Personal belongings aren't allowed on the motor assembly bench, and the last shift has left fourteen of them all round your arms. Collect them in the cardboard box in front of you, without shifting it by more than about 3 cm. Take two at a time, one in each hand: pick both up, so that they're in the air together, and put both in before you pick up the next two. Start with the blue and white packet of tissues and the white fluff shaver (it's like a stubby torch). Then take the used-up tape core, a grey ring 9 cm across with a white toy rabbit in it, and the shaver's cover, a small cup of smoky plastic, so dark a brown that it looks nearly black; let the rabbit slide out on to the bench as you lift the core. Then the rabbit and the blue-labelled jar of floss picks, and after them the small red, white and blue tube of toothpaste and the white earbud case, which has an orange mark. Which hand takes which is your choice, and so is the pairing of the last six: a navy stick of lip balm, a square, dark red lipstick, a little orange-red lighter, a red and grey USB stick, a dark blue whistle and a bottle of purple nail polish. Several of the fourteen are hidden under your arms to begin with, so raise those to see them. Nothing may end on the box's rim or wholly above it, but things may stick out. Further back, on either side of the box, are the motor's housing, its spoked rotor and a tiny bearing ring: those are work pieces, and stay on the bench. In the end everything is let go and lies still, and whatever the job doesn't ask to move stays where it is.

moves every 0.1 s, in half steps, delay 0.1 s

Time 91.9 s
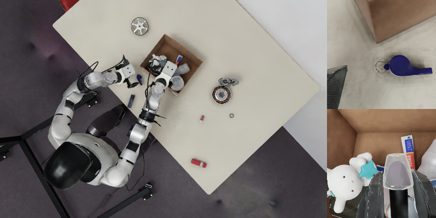C587 R507770310532559574587512452026e476738235 L466781303559577525540499408082e403749276

R496514498 L507506485503506500500
R499506498 L507506485503506500500
R499508498498498494490 L507506485503506500500
R497506500496498495490e498498501 L506504488503506500500
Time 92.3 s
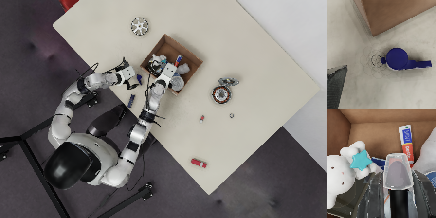C587 R507774308533560573587512451026e475740234 L466783301558578524539500408082e402750276

R496506501 L506504488502506499500e494494502
R497506502 L506502488502506499500e495494504
R497502502 L509500488
R496504501 L513496488
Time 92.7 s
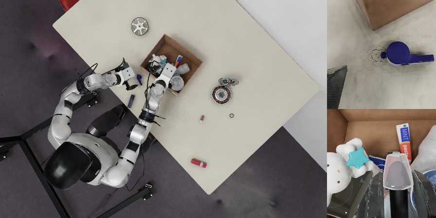C587 R507774309534560572587509451026e475740234 L465784301558578523538500407082e401750276

R496504501 L511496492
R496504501 L511494492
R494506499 L511494492
R494504499 L511494492
